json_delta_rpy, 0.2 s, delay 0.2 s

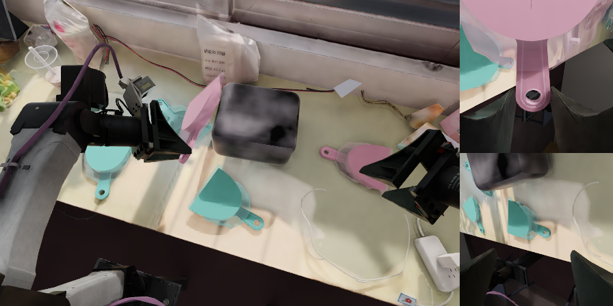R 320 -206 266, 51 47 -72, -14 -78 -61, 83. L 295 175 227, 46 -71 -53, 8 -57 82, 36. Camera 101 14 702, 41 12 -90, 28 -96 0

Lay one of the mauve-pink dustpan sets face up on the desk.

{"right": {"position": {"x": 9.2, "y": 15.9, "z": -5.7}, "rotation": {"roll": 8.0, "pitch": 0.0, "yaw": -1.6}, "grip": 0.94}, "left": {"position": {"x": 8.8, "y": -25.4, "z": 1.1}, "rotation": {"roll": -5.1, "pitch": 0.4, "yaw": 0.7}, "grip": 0.00}}
